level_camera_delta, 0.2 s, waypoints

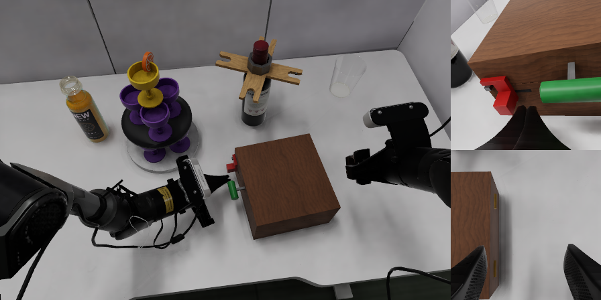R 250 517 289, -11 82 56, 98 0 21, 59. L -6 643 308, 77 41 49, 39 31 -87, 0. Camera 694, 0 86 51, 100 0 0

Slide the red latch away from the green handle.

R500500500500500500501 L499498498501500500500
